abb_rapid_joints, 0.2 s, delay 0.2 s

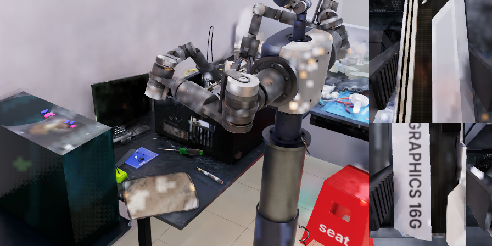R joints -25 26 35 -96 100 92 -57, 439 -404 296, 2 38 -92, 100 -5 0, 52. L joints -5 102 20 -55 45 -42 -136, 449 -229 299, -4 -66 -75, -100 5 0, 52. Camera -625 1514 1222, 52 -71 -48, -81 -59 0
T_ROB_R: MoveAbsJ [-24.9,25.7,35.2,-96.2,99.8,91.6,-57.0], vmax, fine, tool0;
T_ROB_R: g_MoveTo 51.9;
T_ROB_L: MoveAbsJ [-4.9,102.1,20.2,-55.2,45.1,-42.0,-135.7], vmax, fine, tool0;
T_ROB_L: g_MoveTo 51.9;

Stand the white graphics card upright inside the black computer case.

T_ROB_R: MoveAbsJ [-25.1,25.3,31.2,-95.8,99.4,87.7,-58.5], vmax, fine, tool0;
T_ROB_R: g_MoveTo 35.2;
T_ROB_L: MoveAbsJ [-2.5,102.1,21.2,-55.0,45.9,-40.3,-134.6], vmax, fine, tool0;
T_ROB_L: g_MoveTo 35.2;
